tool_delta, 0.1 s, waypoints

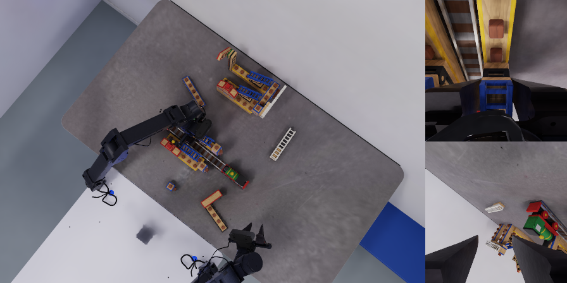R 156 1343 -150, 40 57 72, -86 51 7, 44. L -66 1468 214, 41 86 -31, 61 -1 79, 31. Camera 1526, -1 99 13, 100 1 0

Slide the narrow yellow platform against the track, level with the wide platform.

R499500500499500500499 L505499505500501501469
